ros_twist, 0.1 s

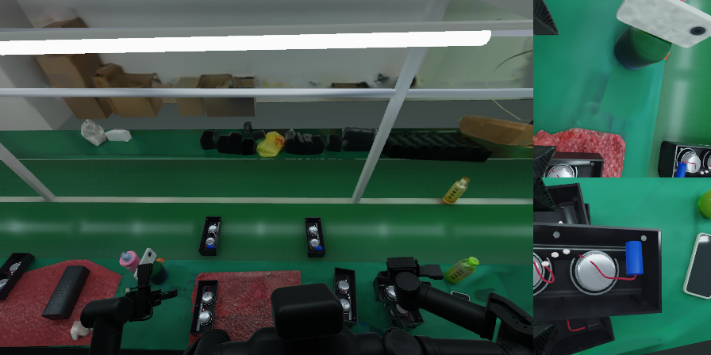R 256 -482 162, -4 -34 -94, -99 14 -1, 108. L 287 528 175, 42 5 -91, 11 -99 0, 108. Camera -75 70 1246, 69 0 -73, -3 -100 -3

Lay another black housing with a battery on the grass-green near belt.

right_twist: {linear: {x: -0.004, y: -0.018, z: -0.066}, angular: {x: 0.00, y: 0.00, z: 0.00}}
right_gripper: {position: 0.108}
left_twist: {linear: {x: 0.000, y: 0.000, z: 0.000}, angular: {x: 0.00, y: 0.00, z: 0.00}}
left_gripper: {position: 0.108}
